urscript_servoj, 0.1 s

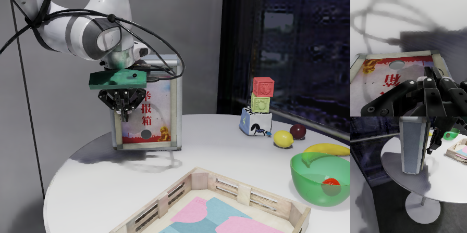R joints 2 19 24 -118 -2 149 -30, 576 290 134, 15 19 -97, -83 55 -2, 6. Camera 209 -503 473, 52 77 -37, 83 -56 0
servoj([0.0335, 0.3316, 0.4162, -2.0652, -0.0325, 2.5938, -0.5303])
rq_move(239)

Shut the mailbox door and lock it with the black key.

servoj([0.1402, 0.3398, 0.3414, -2.0529, -0.1964, 2.6369, -0.3557])
rq_move(255)
